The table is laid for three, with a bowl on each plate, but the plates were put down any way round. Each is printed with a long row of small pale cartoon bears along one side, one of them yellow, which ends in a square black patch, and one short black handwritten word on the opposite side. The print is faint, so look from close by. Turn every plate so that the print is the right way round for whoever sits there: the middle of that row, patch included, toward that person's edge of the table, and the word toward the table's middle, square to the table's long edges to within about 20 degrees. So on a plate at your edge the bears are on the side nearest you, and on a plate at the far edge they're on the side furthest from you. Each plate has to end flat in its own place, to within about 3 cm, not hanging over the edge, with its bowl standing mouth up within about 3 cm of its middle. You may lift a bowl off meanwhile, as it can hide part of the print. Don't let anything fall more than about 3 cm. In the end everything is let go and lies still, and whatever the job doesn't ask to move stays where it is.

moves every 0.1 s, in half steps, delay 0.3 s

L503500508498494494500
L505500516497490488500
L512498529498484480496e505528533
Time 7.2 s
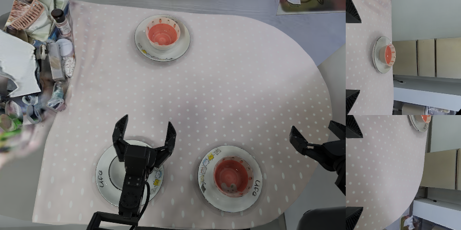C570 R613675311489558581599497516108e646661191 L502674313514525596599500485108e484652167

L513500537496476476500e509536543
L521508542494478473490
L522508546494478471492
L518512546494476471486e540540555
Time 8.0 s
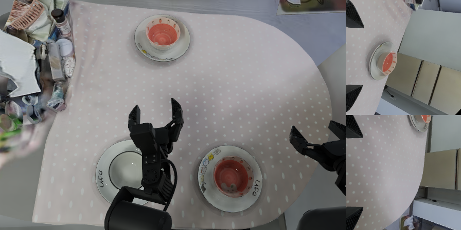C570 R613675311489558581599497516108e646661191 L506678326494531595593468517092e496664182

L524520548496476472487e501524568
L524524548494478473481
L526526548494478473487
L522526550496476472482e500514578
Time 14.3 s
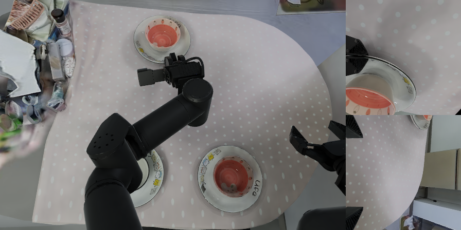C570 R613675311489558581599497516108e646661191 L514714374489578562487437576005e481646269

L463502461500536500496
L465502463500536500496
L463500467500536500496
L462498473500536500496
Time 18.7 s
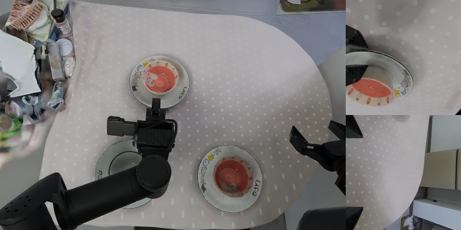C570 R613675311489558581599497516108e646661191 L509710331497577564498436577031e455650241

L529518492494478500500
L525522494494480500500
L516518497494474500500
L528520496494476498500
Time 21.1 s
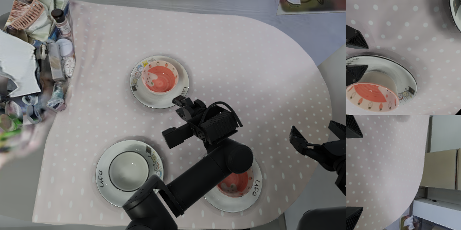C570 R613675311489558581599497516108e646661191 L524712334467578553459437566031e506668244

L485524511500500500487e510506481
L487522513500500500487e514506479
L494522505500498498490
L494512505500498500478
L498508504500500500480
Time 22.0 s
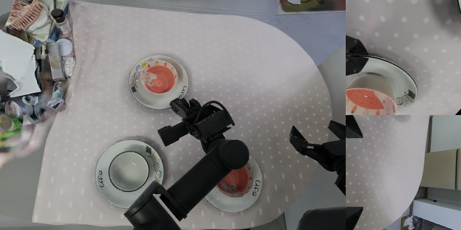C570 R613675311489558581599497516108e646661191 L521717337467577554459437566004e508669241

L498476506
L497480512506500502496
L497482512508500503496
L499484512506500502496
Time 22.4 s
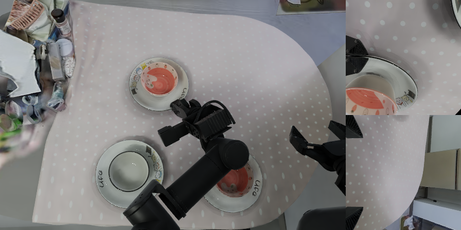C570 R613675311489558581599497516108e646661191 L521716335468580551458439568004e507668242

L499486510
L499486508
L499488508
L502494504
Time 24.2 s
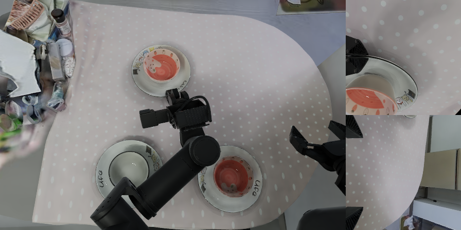C570 R613675311489558581599497516108e646661191 L516715347487578562484437576004e486667241

L455490563502536500496
L452490566502536502496
L452494566502536502496
L454492571502536500496
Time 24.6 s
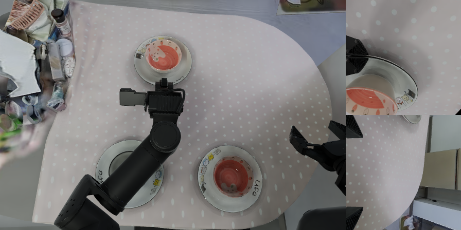C570 R613675311489558581599497516108e646661191 L511715357506578562506437578004e471661243

L452492572502536500496
L454498575502534500496
L458506573500532500496
L472504550498520500496
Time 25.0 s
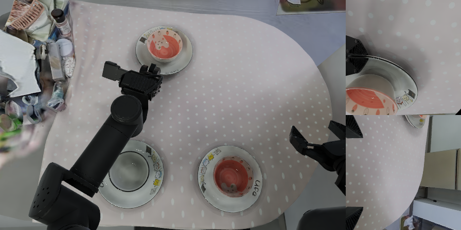C570 R613675311489558581599497516108e646661191 L504716370524578559529437572004e464652252

L481494539498512500496
L487500531500514498496
L492502523500508498496
L491508509
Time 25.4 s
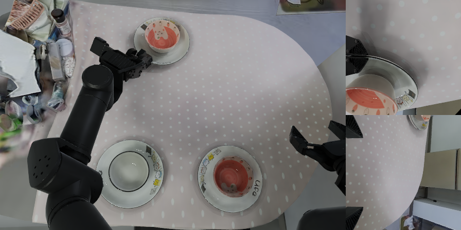C570 R613675311489558581599497516108e646661191 L499717380533578553542437566004e467642266

L496506500498498500516
L498504496498498498516
L493492485496498500525
L484480475496498500517
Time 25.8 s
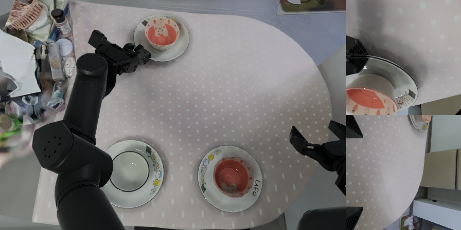C570 R613675311489558581599497516108e646661191 L498717383535577553544436563006e470638271

L473462462498500498511
L468452451
L477472466
L493498481e493512481
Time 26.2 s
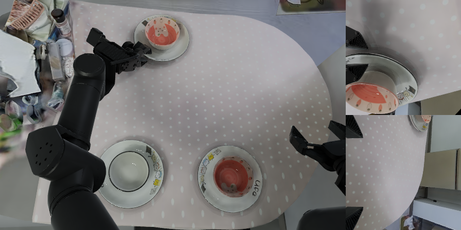C570 R613675311489558581599497516108e646661191 L496711380536577553544436563030e465639268

L501512488e506512495
L501510492
L499508492
L497510492
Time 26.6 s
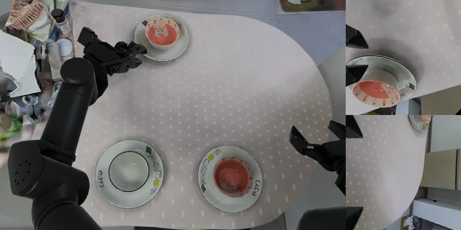C570 R613675311489558581599497516108e646661191 L494707377536577553544436563031e459640262

L496508494
L496504496
hold
hold
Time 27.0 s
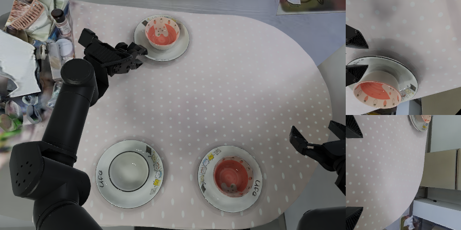C570 R613675311489558581599497516108e646661191 L494707376536577552544437564031e460641262

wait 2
L497496492500508500500
L493492481500516500500
L482486470500524502500
L479482460500534502500
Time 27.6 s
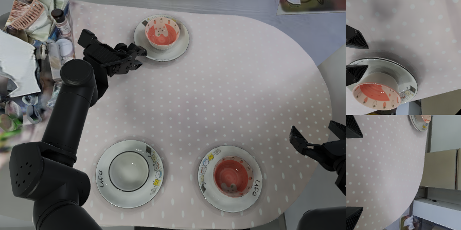C570 R613675311489558581599497516108e646661191 L494708375538578551545437563031e459640262

L472480454500536500500
L468480451500536500500
L466484447500536502500
L466484447502536502500
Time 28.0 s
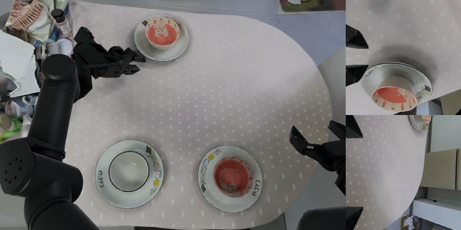C570 R613675311489558581599497516108e646661191 L491705366548577541558437551031e457634265

L464484443502534502500
L465486439500534502500
L477492464500520502500e503466518
L477492464500520502500
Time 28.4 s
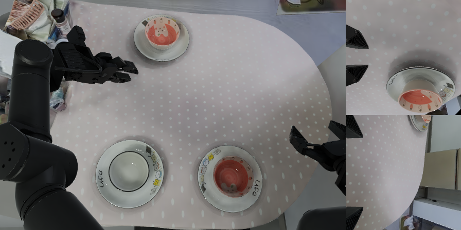C570 R613675311489558581599497516108e646661191 L485702354557577527570437533031e456625270

L472496446500530500500e490472501
L475494456500524502500
L476498454500522504500
L473500440500528502500
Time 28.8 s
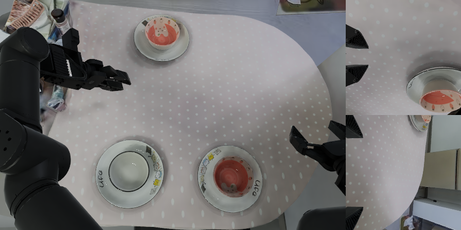C570 R613675311489558581599497516108e646661191 L480701343562577516574436520031e454619271

L472502446500524502500
L476502446500524502500
L473504438500526500500
L473506438500526500500
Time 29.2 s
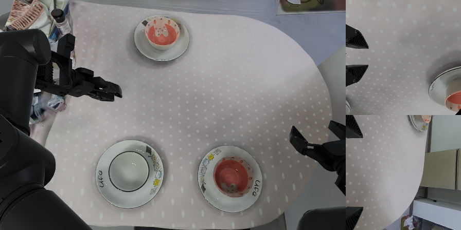C570 R613675311489558581599497516108e646661191 L475701333563577506577437507031e449616267

L473508436500526502500
L473508434500526502500
L472510429500524502500
L485506457500514500500
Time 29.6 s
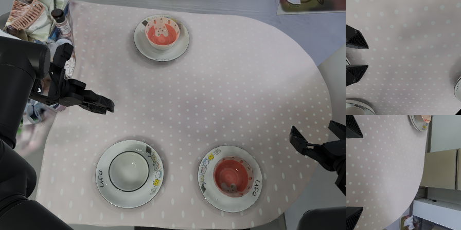C570 R613675311489558581599497516108e646661191 L470702321563577495577437493031e444614262

L487508457498514500500
L485514443500520500500e482490474
L477516434500522500500
L484510455498514500500
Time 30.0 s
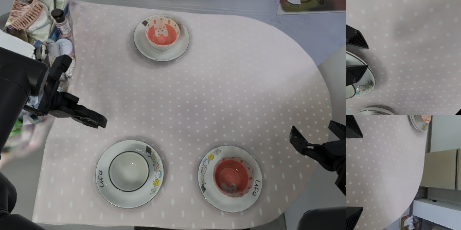C570 R613675311489558581599497516108e646661191 L466703310562578487576437483031e439612255

L495510465498510500500
L499512468500510500500
L497514466500510500500
L496512470500508500500
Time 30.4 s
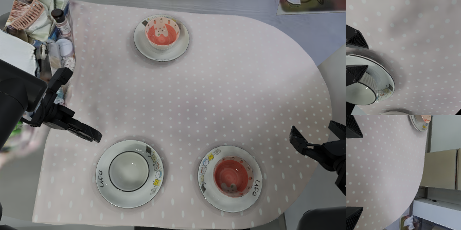C570 R613675311489558581599497516108e646661191 L462706301560578480574437475031e436611250

L498510474500506500500
L498508480500506500500
L497508482
L499506484498504500500
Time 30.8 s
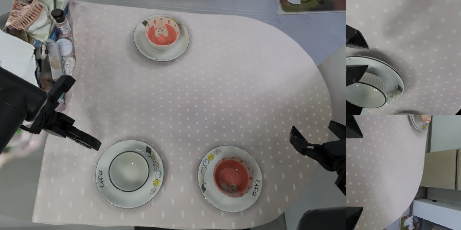C570 R613675311489558581599497516108e646661191 L462708295558578477572437471031e434611248

L499508484498504500500
L501508484500506500500
L499504488
L498502494
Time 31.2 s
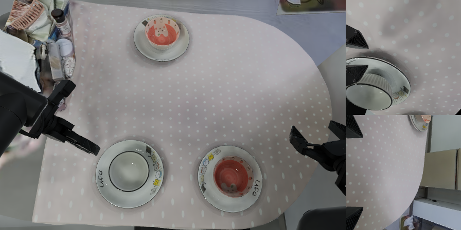C570 R613675311489558581599497516108e646661191 L461709292558578475571437469031e433610246

hold
hold
hold
hold
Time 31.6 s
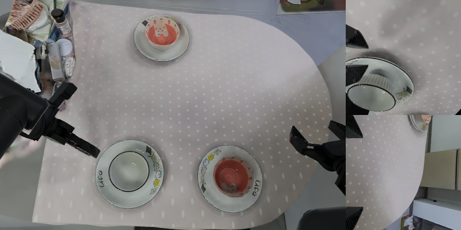C570 R613675311489558581599497516108e646661191 L461710291557578474571437468031e433611245

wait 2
L513518491
L521532484
L519528484
L517522489498500498486
L516520495500500498486
L512518495500500500489
L508512497500500500478
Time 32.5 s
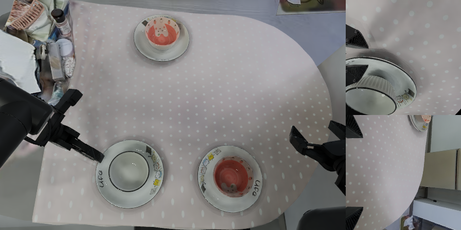C570 R613675311489558581599497516108e646661191 L465715288557578474571437468028e433612245

L508506501500500500481
L506502502500500500489
hold
L502486502
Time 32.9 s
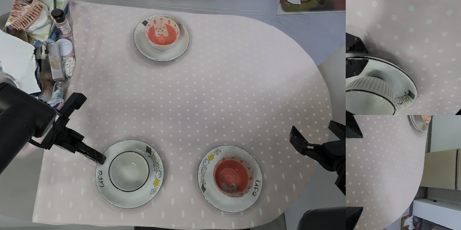C570 R613675311489558581599497516108e646661191 L467717287558577474571437468004e434613245

L502472502
L502476504
L505484508
L507492507
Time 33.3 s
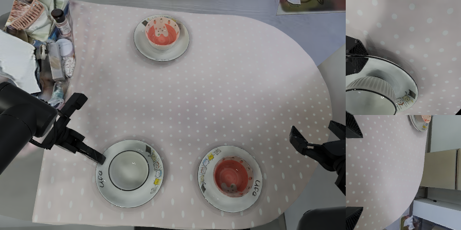C570 R613675311489558581599497516108e646661191 L466716286556578473571437468004e434613245

L507492507
L505492506
L505492506
L506494504
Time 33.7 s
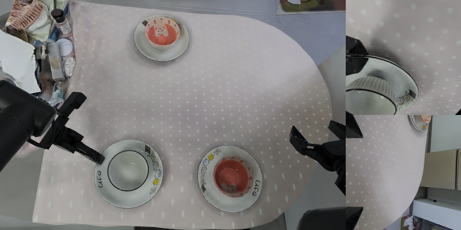C570 R613675311489558581599497516108e646661191 L466715286556578473571437468004e433612244

L504496502
hold
hold
hold
hold
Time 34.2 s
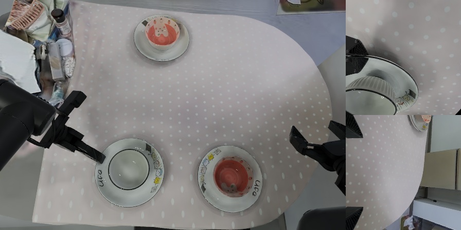C570 R613675311489558581599497516108e646661191 L467714287557578474571437468004e434612246

L504500506500508500497
L505500512500516500497
L512502521500528500497
L514504523500534500497
L520504526500538500497
L518502526500538500497
L520502524500538500497
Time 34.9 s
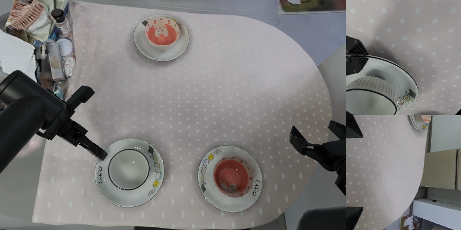C570 R613675311489558581599497516108e646661191 L469714290552577464563436456004e437613251

L520504522500538502497
L522504520500538502497
L525502518500538502497
L525502516500538502497
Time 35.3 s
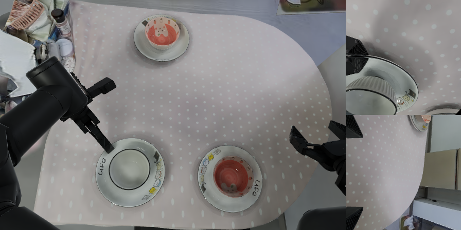C570 R613675311489558581599497516108e646661191 L473714295540577451549436440004e444615261

L525502514500538500497
L525502512502538500497
L525504512502538502497
L529502508500540502497
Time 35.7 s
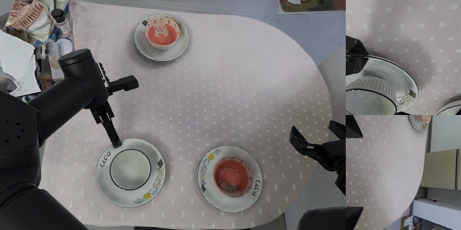C570 R613675311489558581599497516108e646661191 L479714299526577442530436429004e451615269

L530502504500540500496
L528502504500538500497
L528502500500538502496
L530502498500540502496
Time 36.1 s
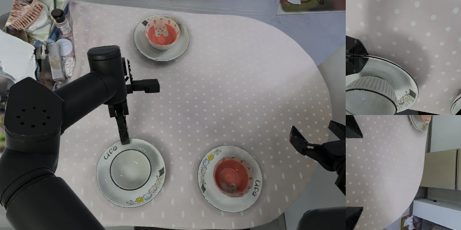C570 R613675311489558581599497516108e646661191 L485714301509578438510437423004e457615275

L530502496500540502496
L529502494500540500496
L529502492500540500496
L527504490500538502496e536482523
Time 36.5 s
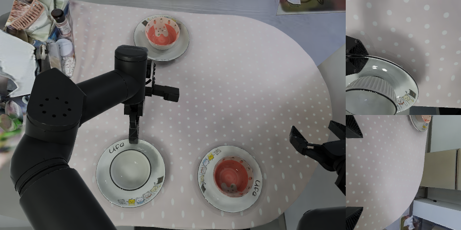C570 R613675311489558581599497516108e646661191 L491714301491578438489437423004e463615279

L527504488500540502496e538480525
L523508488500540502496
L523518486500540502496
L519516486500532500496
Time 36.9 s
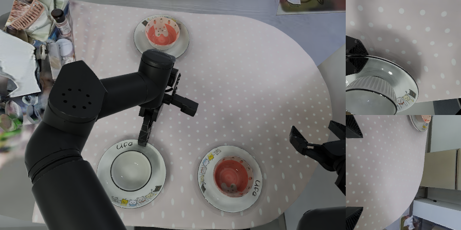C570 R613675311489558581599497516108e646661191 L498714299475578442468437429004e469613283

L513512487500522500496
L500512494502510500496e517490507
L498516500e517492507
L492508503502502502516
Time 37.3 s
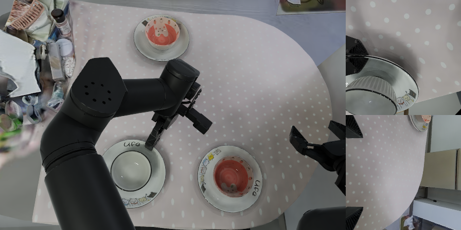C570 R613675311489558581599497516108e646661191 L502716296463578449454437437004e475612285

L494504504500502502516
L503490512502502502525
L510478521502502502518
L521460536502500500511
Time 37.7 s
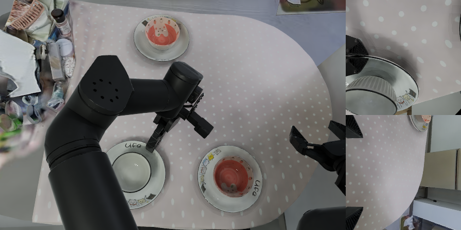C570 R613675311489558581599497516108e646661191 L502717296463578449453437438014e477611286

L529446544
L517466534e519472510
L507492517e513482507
L494506505
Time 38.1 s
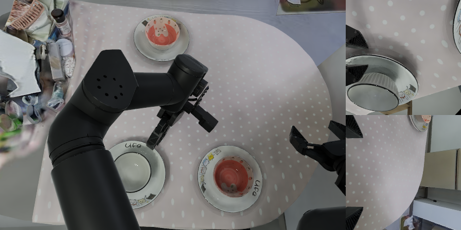C570 R613675311489558581599497516108e646661191 L506709301462577448454436439031e479608288

L494508505
L496508504
L496506504
L498504502
